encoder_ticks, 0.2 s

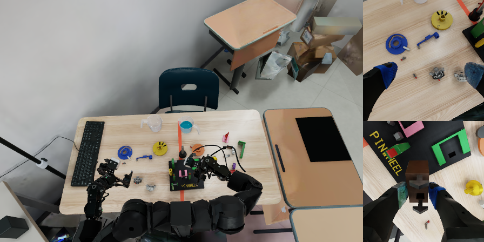R joints 35 38 -65 93 43 15 -68, 253 -98 93, 9 14 -99, 91 -41 3, 27. L joints 42 -53 -32 108 -55 -29 33, 254 279 212, 67 -31 -68, -43 -90 -1, 92. Camera -87 -10 1242, 50 0 -87, -3 -100 -2
2451,2477,1309,3101,2532,2222,1276,27,2526,1441,1685,3275,1425,1721,2428,92

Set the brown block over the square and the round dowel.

2509,2416,1316,3116,2548,2240,1242,13,2526,1441,1685,3275,1425,1721,2428,92
